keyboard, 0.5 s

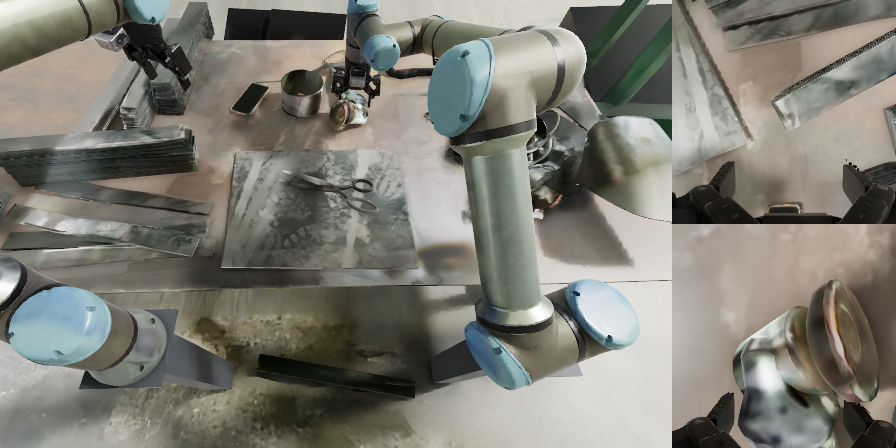R 68 699 860, -2 100 7, -100 -2 5, 87. L -381 489 666, 2 100 6, -93 0 37, 88. Camera 743, 1 86 50, 100 -1 0

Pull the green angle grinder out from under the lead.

R> d3 r129 s10
